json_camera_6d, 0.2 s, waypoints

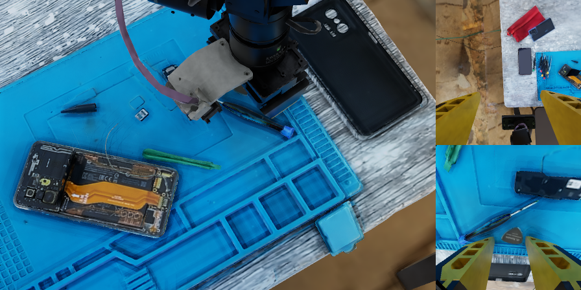R 43 -72 711, 3 33 94, -58 -76 28, 49. L -467 131 336, -22 -10 97, 88 -46 15, 94. Camera 667, 0 -32 -95
{"right": {"position": [0.043, -0.072, 0.711], "rotation": [-0.811, 0.559, -0.172, -0.585, -0.761, 0.280], "gripper": 0.049}, "left": {"position": [-0.467, 0.131, 0.336], "rotation": [-0.430, -0.883, -0.189, 0.875, -0.459, 0.152], "gripper": 0.094}}

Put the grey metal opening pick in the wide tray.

{"right": {"position": [0.042, -0.069, 0.719], "rotation": [-0.811, 0.558, -0.179, -0.585, -0.763, 0.274], "gripper": 0.043}, "left": {"position": [-0.467, 0.131, 0.336], "rotation": [-0.430, -0.883, -0.189, 0.875, -0.459, 0.152], "gripper": 0.094}}
